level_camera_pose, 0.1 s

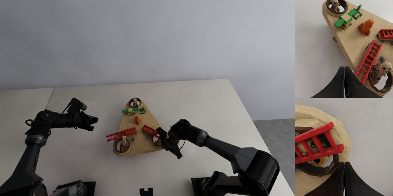R 65 751 278, -24 97 9, 58 21 -78, 0. L -267 631 367, 55 71 43, 75 -20 -63, 0. Camera 887, -2 79 62, 100 3 0
R516688320476597509558521422000 L433658342555571543575480437000

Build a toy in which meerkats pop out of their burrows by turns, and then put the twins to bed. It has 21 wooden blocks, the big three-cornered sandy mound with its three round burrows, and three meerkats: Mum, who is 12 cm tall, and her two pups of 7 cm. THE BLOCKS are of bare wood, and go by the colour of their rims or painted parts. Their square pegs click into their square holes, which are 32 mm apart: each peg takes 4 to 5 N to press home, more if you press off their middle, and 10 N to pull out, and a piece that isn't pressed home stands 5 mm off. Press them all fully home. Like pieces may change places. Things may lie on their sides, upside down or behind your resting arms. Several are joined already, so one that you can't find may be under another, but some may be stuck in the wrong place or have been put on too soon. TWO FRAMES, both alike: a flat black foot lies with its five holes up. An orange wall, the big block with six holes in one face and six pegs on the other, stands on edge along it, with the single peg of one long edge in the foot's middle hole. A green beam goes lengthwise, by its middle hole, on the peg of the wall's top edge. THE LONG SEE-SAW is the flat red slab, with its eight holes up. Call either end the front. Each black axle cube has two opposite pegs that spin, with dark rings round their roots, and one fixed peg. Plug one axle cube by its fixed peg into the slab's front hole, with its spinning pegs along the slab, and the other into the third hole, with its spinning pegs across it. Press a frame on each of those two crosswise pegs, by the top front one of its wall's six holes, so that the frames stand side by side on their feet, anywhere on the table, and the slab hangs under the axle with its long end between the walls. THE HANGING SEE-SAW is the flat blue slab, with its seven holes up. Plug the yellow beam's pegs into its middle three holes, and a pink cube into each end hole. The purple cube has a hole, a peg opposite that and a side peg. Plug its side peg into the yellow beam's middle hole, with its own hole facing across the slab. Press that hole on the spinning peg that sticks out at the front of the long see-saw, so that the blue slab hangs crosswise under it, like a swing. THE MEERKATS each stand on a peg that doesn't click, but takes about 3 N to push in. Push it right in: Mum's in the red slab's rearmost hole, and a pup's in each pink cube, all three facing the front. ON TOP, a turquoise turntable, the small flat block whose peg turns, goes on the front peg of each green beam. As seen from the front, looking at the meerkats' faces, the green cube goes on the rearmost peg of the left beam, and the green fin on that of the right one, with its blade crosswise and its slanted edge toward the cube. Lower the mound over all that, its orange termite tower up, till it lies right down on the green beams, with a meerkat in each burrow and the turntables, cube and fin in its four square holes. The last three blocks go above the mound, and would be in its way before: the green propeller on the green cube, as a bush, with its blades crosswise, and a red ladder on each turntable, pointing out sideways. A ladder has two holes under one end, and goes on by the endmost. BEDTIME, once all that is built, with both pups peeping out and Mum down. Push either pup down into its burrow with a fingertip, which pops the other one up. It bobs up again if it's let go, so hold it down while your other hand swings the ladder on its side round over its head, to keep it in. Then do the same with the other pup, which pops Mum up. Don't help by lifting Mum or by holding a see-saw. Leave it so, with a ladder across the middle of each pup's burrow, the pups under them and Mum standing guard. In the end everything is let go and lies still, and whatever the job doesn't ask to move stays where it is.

R518688323476597509558522422000
